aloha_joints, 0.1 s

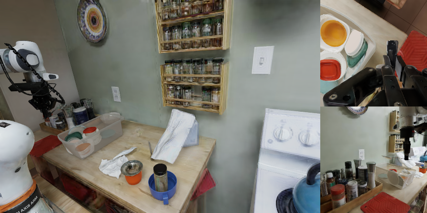R joints 17 -23 30 -142 14 119 6, 271 318 233, -6 -1 -100, -51 86 2, 14. Camera -64 -598 518, 78 52 -35, 53 -85 -8
[0.301, -0.393, 0.518, -2.477, 0.252, 2.083, 0.097, 0.16]

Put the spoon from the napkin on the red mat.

[0.339, -0.224, 0.652, -2.344, 0.174, 2.147, 0.130, 0.00]
